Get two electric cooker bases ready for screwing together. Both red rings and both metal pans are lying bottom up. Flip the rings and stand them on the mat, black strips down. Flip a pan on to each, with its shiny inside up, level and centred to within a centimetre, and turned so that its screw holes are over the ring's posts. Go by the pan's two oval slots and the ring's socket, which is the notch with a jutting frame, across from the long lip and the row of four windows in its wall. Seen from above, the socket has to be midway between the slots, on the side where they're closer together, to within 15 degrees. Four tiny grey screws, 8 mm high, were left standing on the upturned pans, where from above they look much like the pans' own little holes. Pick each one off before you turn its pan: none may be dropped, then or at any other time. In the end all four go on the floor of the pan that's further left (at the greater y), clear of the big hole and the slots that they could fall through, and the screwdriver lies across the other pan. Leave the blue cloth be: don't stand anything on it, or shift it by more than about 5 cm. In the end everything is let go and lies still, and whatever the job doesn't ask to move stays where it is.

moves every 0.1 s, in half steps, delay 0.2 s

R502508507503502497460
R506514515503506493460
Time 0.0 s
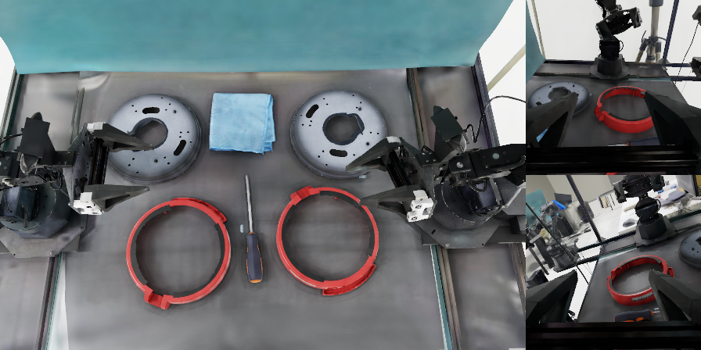C570 R543669305401501483485539591070 L456667312600498502502494400069

R514536537509514482467
R522554556514520473487
R522578577518526458500
R519590588520530447500
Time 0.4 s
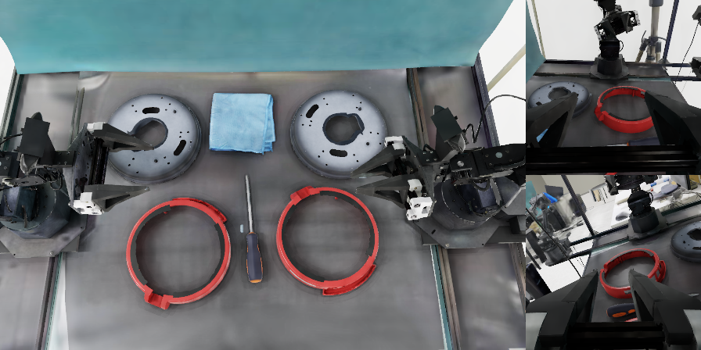C570 R544672307401506485489538592029 L456667312600498502502494400069

R520596593516532436500
R519588595511530432500
R524576591504530431500
R529572588500530430500
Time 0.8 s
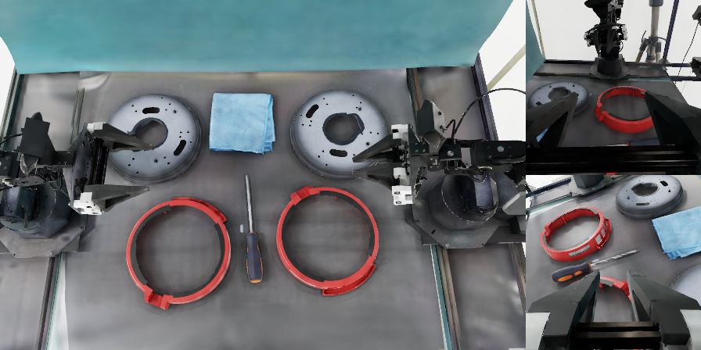C570 R548690323409542507518524595025 L456667312600498502502494400069

R537568581494526431500
R541566580490524430500
R547564576481524431500
R547558569477524433500
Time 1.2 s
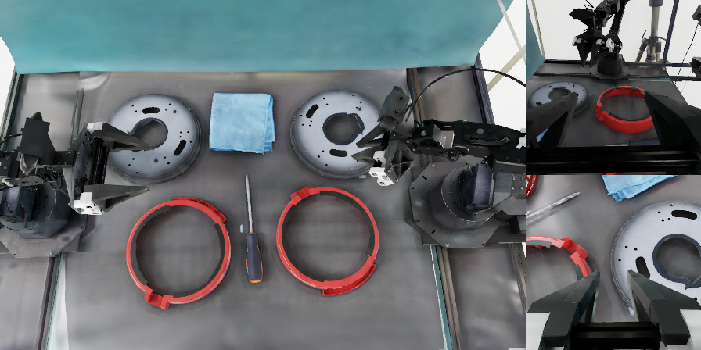C570 R553703335434573518539512591025 L456667312600498502502494400069

R546556560471522438500
R546552555468520441500
R536546544472514455500
R529542534476512466500
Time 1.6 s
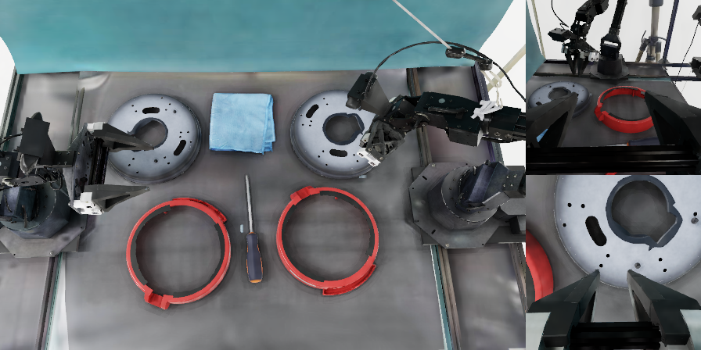C570 R563717348479597511556503583025 L456667312600498502502494400069

R512528523488506483500
R503520515495504491500
R497506510
R494496508
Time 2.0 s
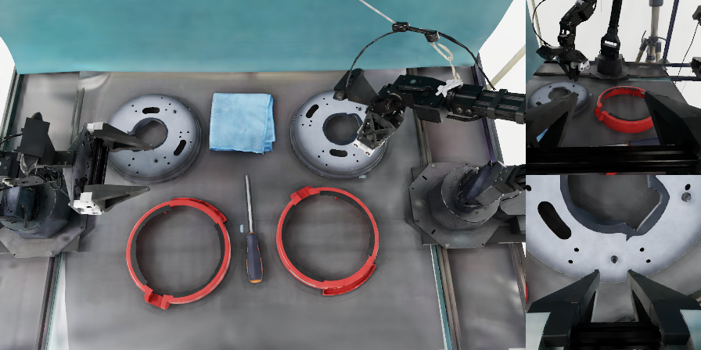C570 R568725352500600499561501579025 L456667312600498502502494400069

R492490509
R492490509
R494490508
R494490508
R495492506
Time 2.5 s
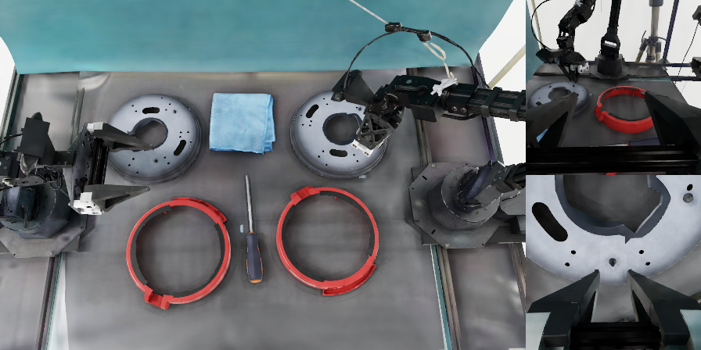C570 R568726353501600498561501579025 L456667312600498502502494400069

R497494503
R499496502
R499496504
hold
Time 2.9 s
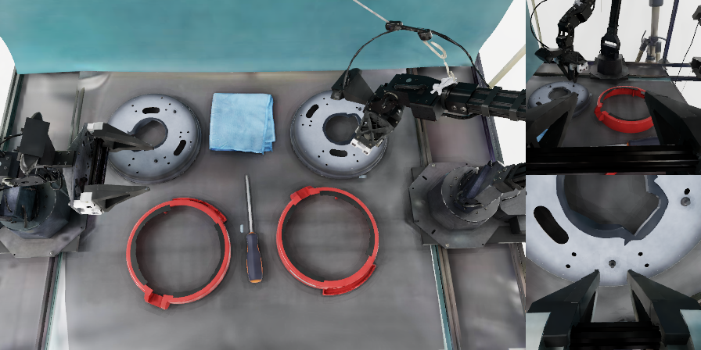C570 R568726353501600498561501579025 L456667312600498502502494400069

hold
hold
hold
hold
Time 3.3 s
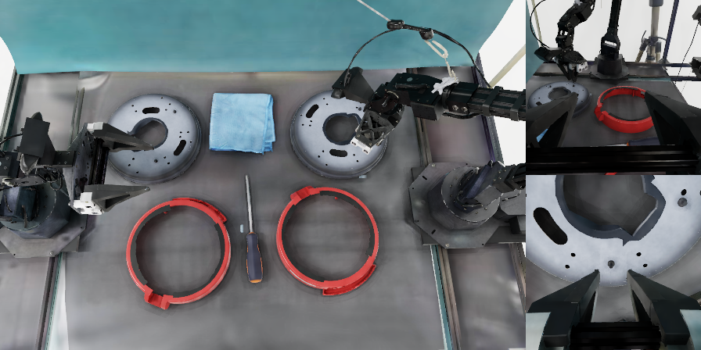C570 R568725354500600499561501579025 L456667312600498502502494400069

R500506497
R500508497
R501518496
R503528493
R509534489
R510536488
R510530488
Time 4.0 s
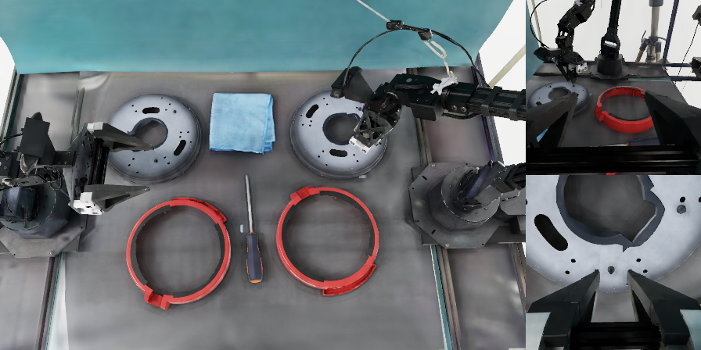C570 R567726354498600500561501579025 L456667312600498502502494400069

R509524489
R509518489
R510516488
R510516488
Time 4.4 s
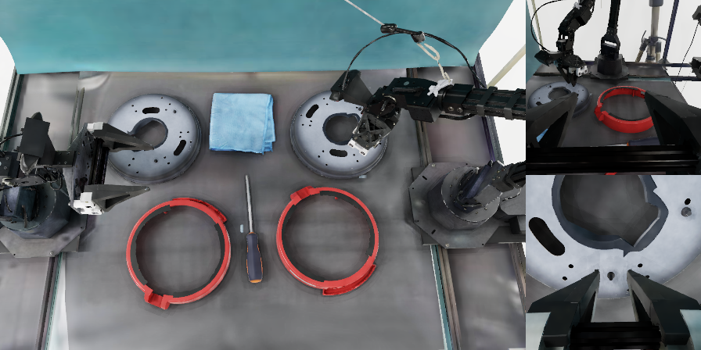C570 R567729355498600501562501579025 L456667312600498502502494400069

R510514488
R509514489
R506510489
R502506494
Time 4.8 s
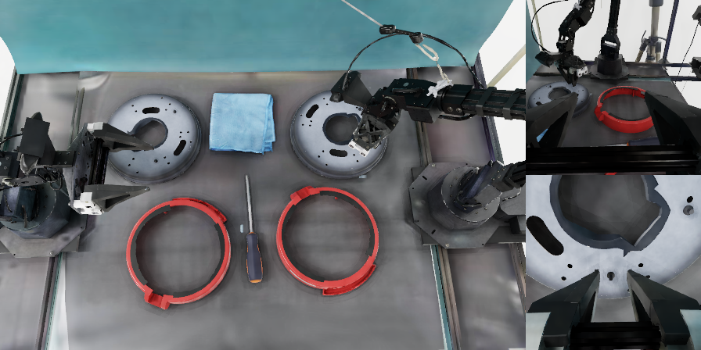C570 R567730354499600500562501579025 L456667312600498502502494400069

R501502496
hold
hold
hold
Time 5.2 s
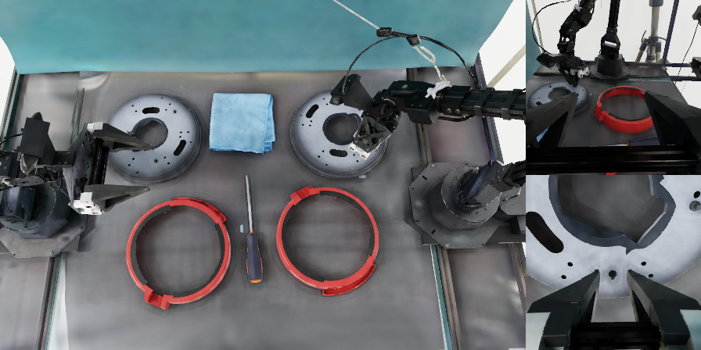C570 R568731353500600499561501579025 L456667312600498502502494400069

hold
R502500501500500500475
R500500500500500500475
R500500500500500500488
R500500500502500501495
R500500500500500500495
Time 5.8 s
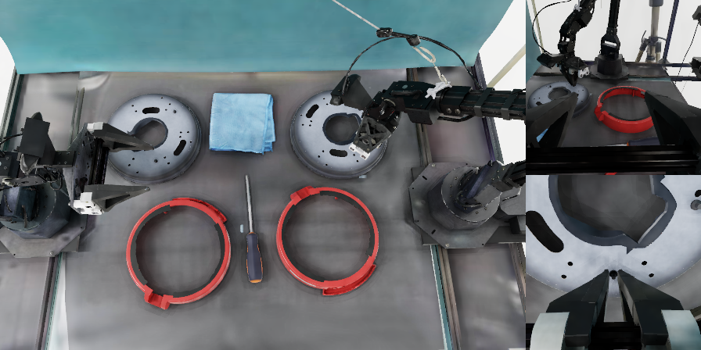C570 R568731353500600499561501579006 L456667312600498502502494400069

R499500502500500500495
R499490502
R499482502
R494460501502498504495
R486442504505496509495
R463420501513490518495
R446408497518484525495
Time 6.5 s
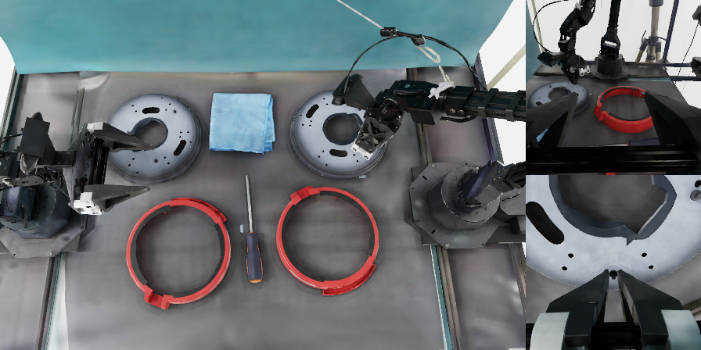C570 R569728352501600498562501579006 L456667312600498502502494400069

R419398483519474531495
R402396475519468533495
R381424463512462523495
R366452456507460511495
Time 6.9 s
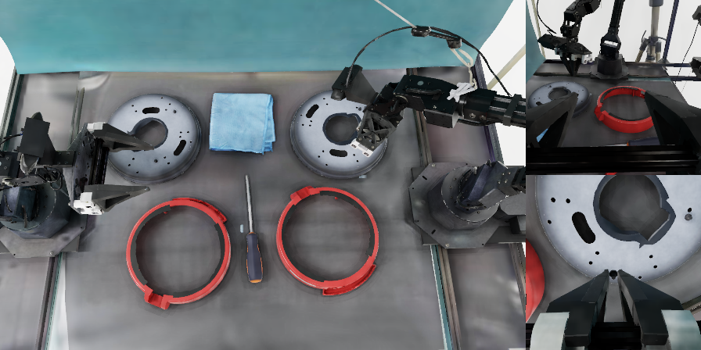C570 R560715350487599506553502585006 L456667312600498502502494400069

R366510453499464494495
R369550456494468482495
R381580463493476477495
R390590468493480477495
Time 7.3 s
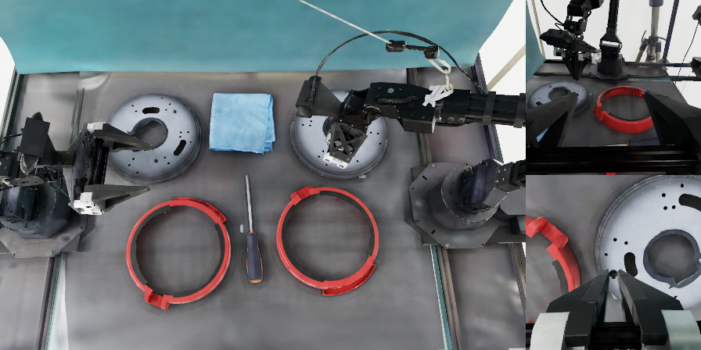C570 R540711341484599504532501595006 L456667312600498502502494400069

R415586475497484482495
R431576480497488487495
R453558491498494496495
R468546498
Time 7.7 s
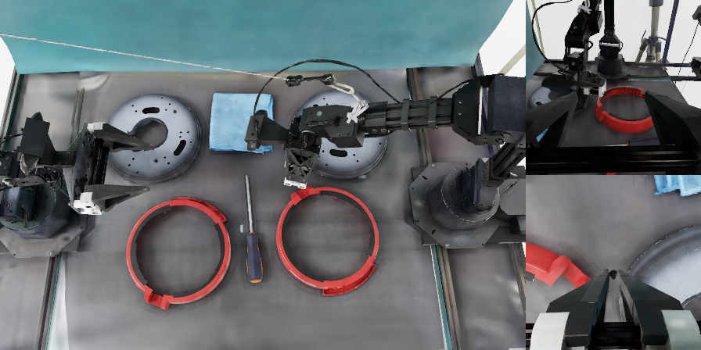C570 R524728335499600499521501598006 L456667312600498502502494400069

R478526502
R483512502
R486498502
R487494503
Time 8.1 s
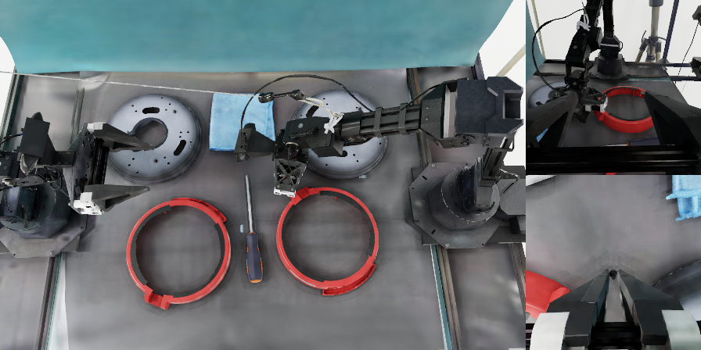C570 R521737335502600498520501598006 L456667312600498502502494400069

R489490501
R489490501
R492492501
R492492501
R490490502
R492492501
R492492501
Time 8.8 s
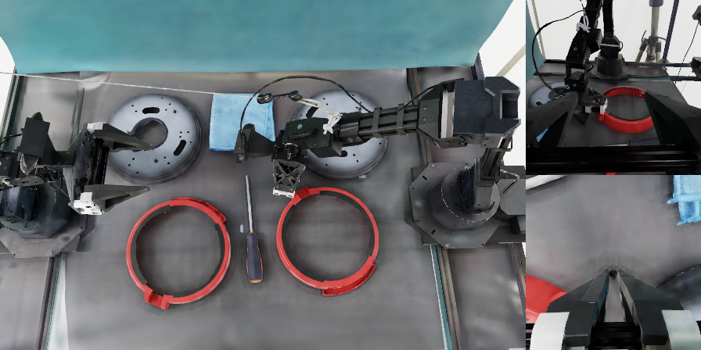C570 R520738335501600498520501598006 L456667312600498502502494400069

R496494502
R496494502
R499496502
R499496502
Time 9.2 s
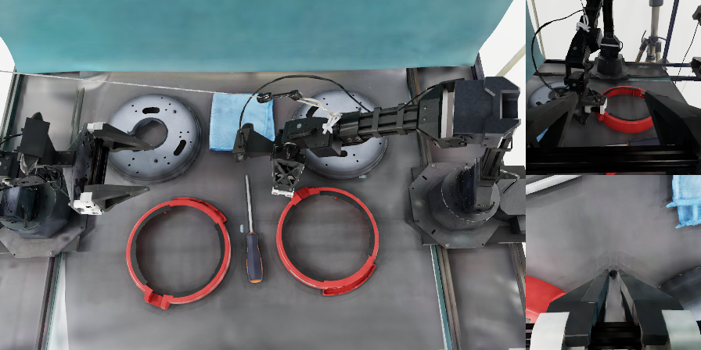C570 R519737335500600498520502598006 L456667312600498502502494400069

R497496500
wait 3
R498500499
R500504500
R498506499
R502510501
R503514500
R504514498
R506514499
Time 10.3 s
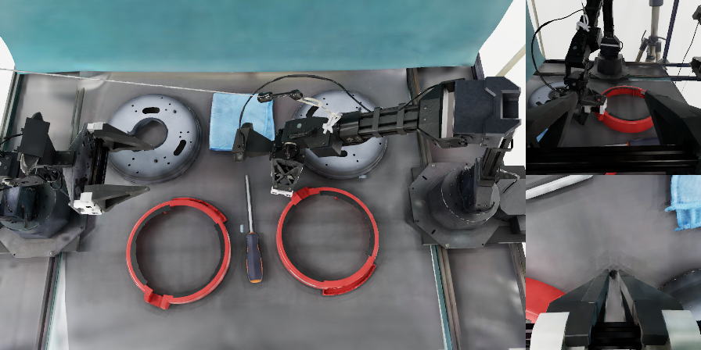C570 R518737335499600499520502598006 L456667312600498502502494400069

R508516499
R508514499
R508514499499498494514
R508514499499498494512
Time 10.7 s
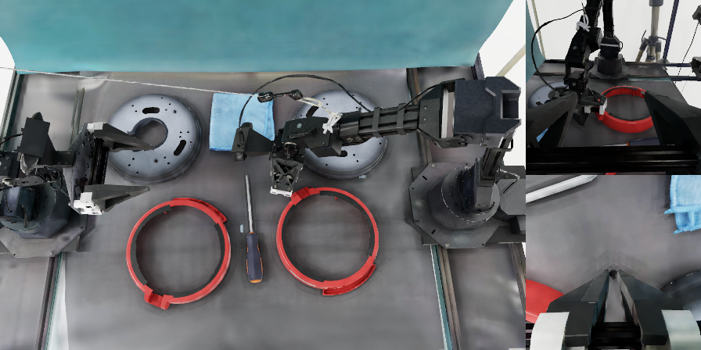C570 R518737335498600499520502598006 L456667312600498502502494400069

R508514499501500496509
R506510499
R504506498
R505506497
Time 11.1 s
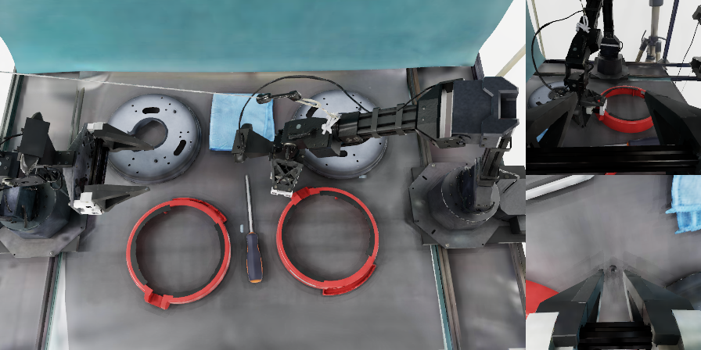C570 R518738335499600499519501598017 L456667312600498502502494400069

R504498498
R506492499
R504470501
R503448503
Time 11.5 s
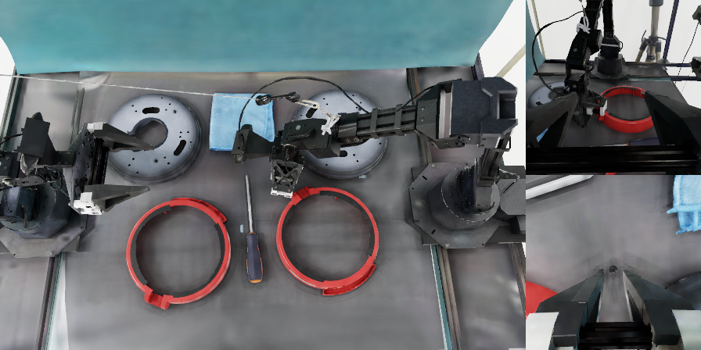C570 R519738335500600499519501598017 L456667312600498502502494400069

R510424513502504507507
R511408522503508513507
R534404543503516518505
R557406564503524518500
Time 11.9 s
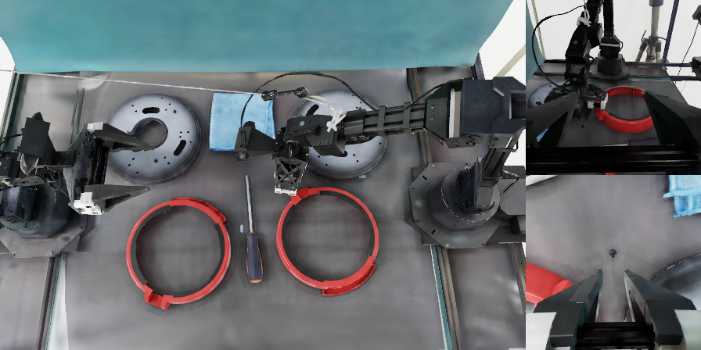C570 R521732335501600499519501598021 L456667312600498502502494400069

R580414582506532518500
R592424590506538515500
R601448597504542511500
R608470602501546506500
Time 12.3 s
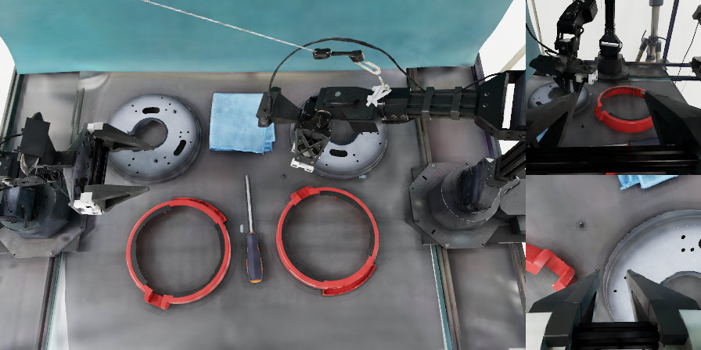C570 R530717345491600502532501595024 L456667312600498502502494400069

R610502599497550497500
R610522596493550492500
R600538586492546488500
R592544580490542487500
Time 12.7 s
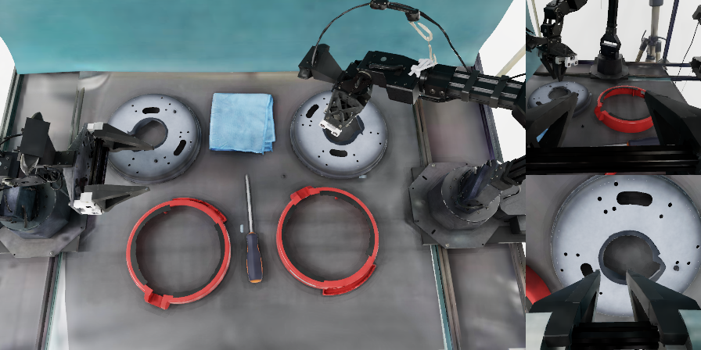C570 R548714362490599505557501582024 L456667312600498502502494400069

R569550558489532488500
R551550541489524491500
R528538523494512495500
R514530508497506497500
